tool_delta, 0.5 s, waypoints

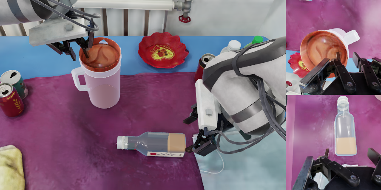R 157 754 399, -53 85 1, 3 1 100, 88. L -153 631 592, 22 98 2, -97 22 -10, 36. Camera 849, 4 81 58, 100 -4 0

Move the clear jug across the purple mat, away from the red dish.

R485502549 L500501500500500500464
